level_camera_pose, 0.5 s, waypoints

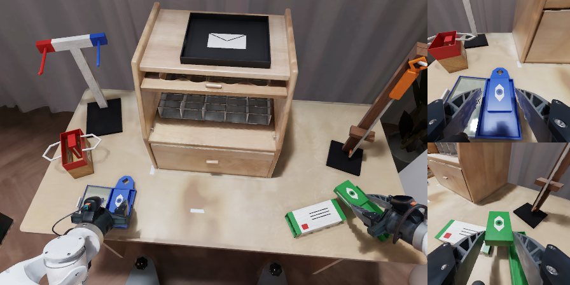R 404 718 290, -41 58 70, 86 0 51, 50. L -295 759 301, 4 61 79, 100 0 -5, 65. Camera 821, 0 83 56, 100 0 0
R601680322459558570586500551050 L426690325504561579600500495065

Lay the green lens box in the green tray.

R615683320457561567584500554039 L426690325504561579600500495066
